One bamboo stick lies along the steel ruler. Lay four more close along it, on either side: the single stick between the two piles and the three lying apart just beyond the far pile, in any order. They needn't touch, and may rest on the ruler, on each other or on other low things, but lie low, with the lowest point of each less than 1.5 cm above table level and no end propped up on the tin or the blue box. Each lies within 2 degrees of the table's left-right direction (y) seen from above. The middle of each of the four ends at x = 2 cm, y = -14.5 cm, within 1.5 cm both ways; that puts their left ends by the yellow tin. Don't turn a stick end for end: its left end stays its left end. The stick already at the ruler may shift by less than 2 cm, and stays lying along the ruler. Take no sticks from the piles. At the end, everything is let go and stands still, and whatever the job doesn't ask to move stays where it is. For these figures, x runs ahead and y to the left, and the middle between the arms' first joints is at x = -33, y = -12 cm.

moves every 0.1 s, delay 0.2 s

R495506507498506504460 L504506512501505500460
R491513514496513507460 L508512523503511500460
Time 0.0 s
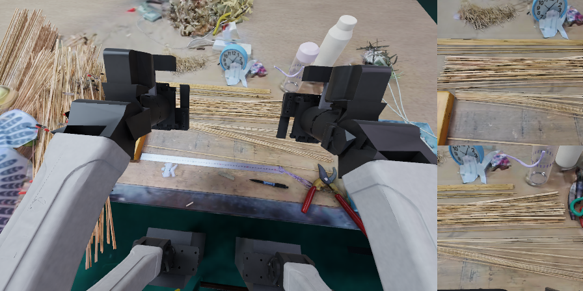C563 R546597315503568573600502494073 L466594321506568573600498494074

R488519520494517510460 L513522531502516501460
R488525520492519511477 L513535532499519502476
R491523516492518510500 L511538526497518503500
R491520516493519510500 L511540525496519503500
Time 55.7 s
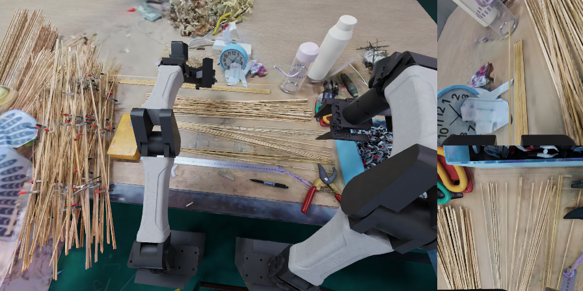C563 R574615329502598519493519402073 L492630395582547533495563423001

L502506499499501499505
L501507499
L500507500
L500507500
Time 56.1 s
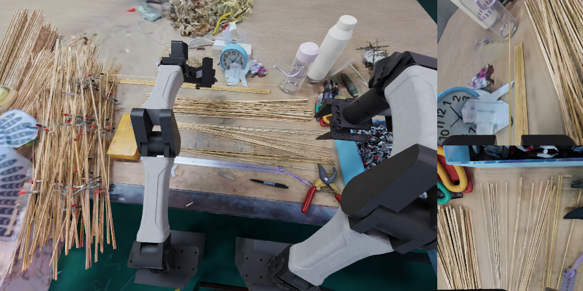C563 R574615329502598519493519402073 L492629395583546532495563423001

L500507500
L500509500
L500509499
L500509499
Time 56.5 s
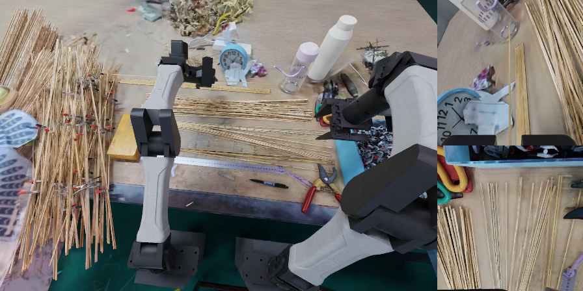C563 R574615329502598519493519402073 L493629395583546532495564423001

L500507499
L500507499
L503505493497500500500
L507501486495500501500
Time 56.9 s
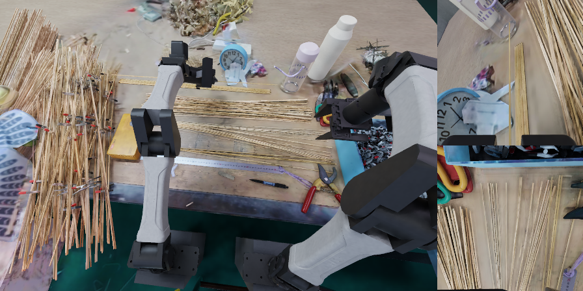C563 R574615329502598519493519402073 L493630395583546532495563423001

L512494473492500501500
L518472467494500501500
L516455477
L517447478501498500500
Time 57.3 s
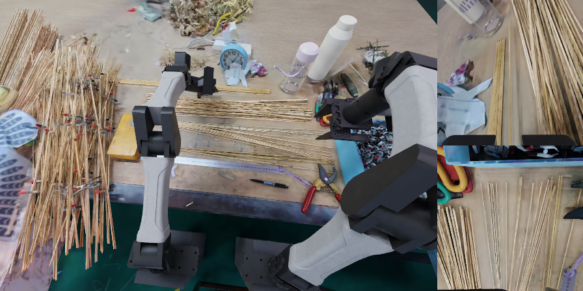C563 R574615329502598519493519402073 L495641387583550524494552415001

L516453473498498501500
L516465465493497501500
L518472462492497502500
L520476460492497502500
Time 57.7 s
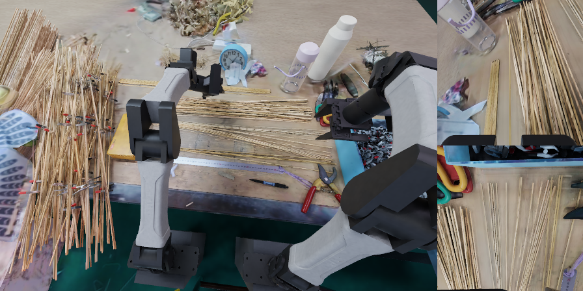C563 R574615329502598519493519402073 L503631377584551521492548413001

L519475461492497502500
L511475474495497501500
L511476474495496501500
L513480468494496502500
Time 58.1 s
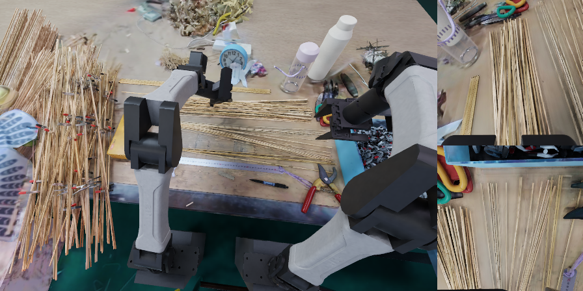C563 R574615329502598519493519402073 L510630367583553515491540409001

L515481462493496502500
L513479472496497501500
L513479471495497501500
L513482468494497501500
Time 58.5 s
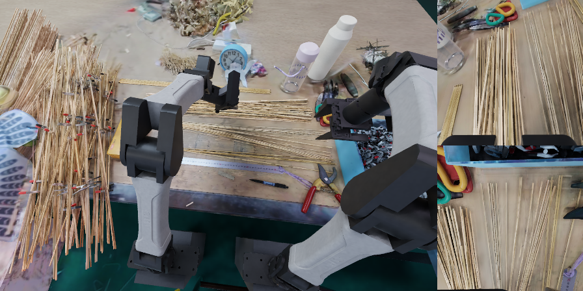C563 R574615329502598519493519402073 L516630356583555510490531405001

L515484462492497502500
L511483473495497501500
L513483472495497501500
L513485468495496501500
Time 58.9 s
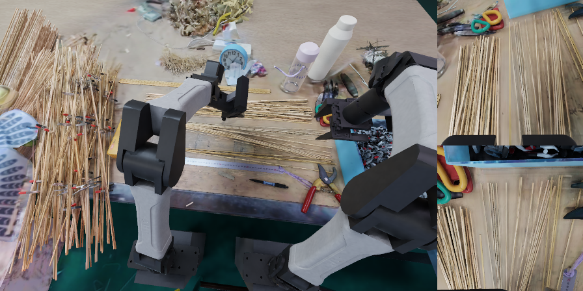C563 R574615329502598519493519402073 L522630347582557504489522403001

L515487462493496501500
L511485471495496501500
L512487471494497501500
L512489468493496501500
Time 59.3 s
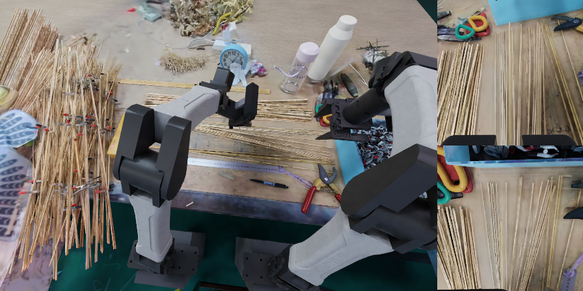C563 R574615329502598519493519402073 L527631338582557500489515402001

L514492464492496502500
L511490471494496501500
L510489474495497501500
L507489477496496501500
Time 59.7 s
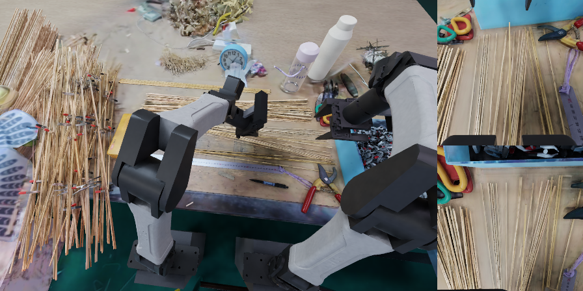C563 R574615329502598519493519402073 L533633328581558495489507401001

L506489479496496501500
L505489481497496501500
L505488484498497500500
L503487486499497500500
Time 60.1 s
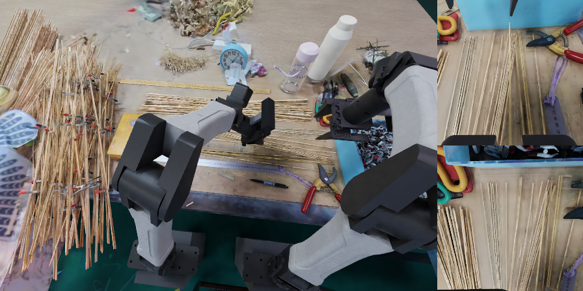C563 R574615329502598519493519402073 L537634321581558491489500401001

L502487489499497500500
L501486490500497500500
L501487490500497500500
L501487490500497500500
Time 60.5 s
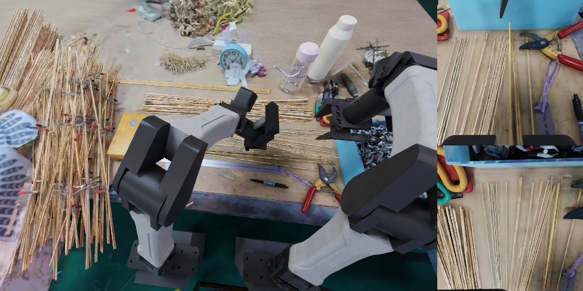C563 R574615329502598519493519402073 L538635318581558490490497401001

L502487491
L500486494501497500500
L498485496502497500500
L497485498502497500500
